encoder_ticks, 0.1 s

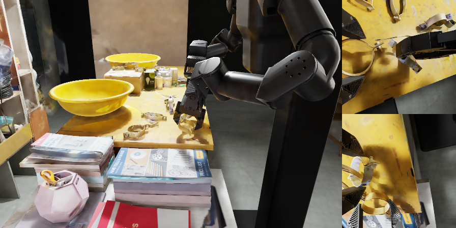R joints 0 -47 37 -122 64 -30 51, 242 -38 44, 16 53 -83, 15 82 55, 57. L joints 3 51 -40 -128 -21 25 -50, 250 62 35, 8 -57 -82, -96 18 -22, 69. Camera 291 1002 459, 3 -93 -37, -100 -3 1
2049,1518,2470,658,2779,1704,2626,57,2086,2631,1596,586,1811,2330,1478,69

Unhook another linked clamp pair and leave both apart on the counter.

2115,1506,2461,606,2854,1760,2607,15,2127,2621,1613,569,1827,2344,1518,28
